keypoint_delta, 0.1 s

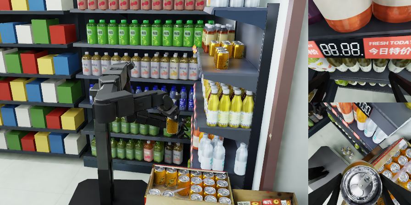R 102 583 1342, 37 86 34, 65 2 -76, 63. L 268 968 1924, 86 51 7, -3 18 -98, 99. Base. Camera 324, 0 34 94, 100 0 0

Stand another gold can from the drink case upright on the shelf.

R506462529536500465478498525 L500500500500500504500501495 B500500500
